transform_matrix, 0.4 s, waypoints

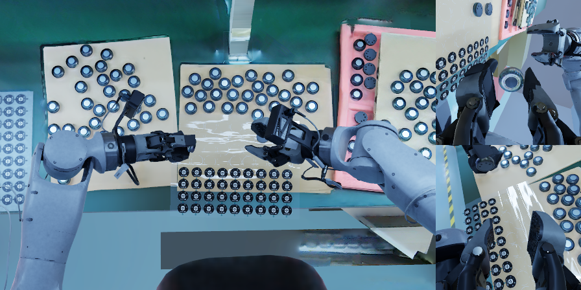R 432 -59 165, 20 89 -41, 94 -29 -18, 40. L 428 72 153, 17 -93 -33, 13 -31 94, 27. Camera 192 12 1292, 20 0 -98, -1 -100 0
right matrix: 0.282 0.939 0.195 0.432 0.354 -0.291 0.889 -0.059 0.892 -0.182 -0.415 0.165; gripper: 0.040
left matrix: 0.977 0.125 0.170 0.428 0.202 -0.314 -0.928 0.072 -0.063 0.941 -0.333 0.153; gripper: 0.027

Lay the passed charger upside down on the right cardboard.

right matrix: 0.239 0.952 0.193 0.427 0.216 -0.246 0.945 -0.045 0.947 -0.185 -0.265 0.174
left matrix: 0.973 0.156 0.169 0.435 0.191 -0.142 -0.971 0.050 -0.128 0.977 -0.168 0.163; gripper: 0.014
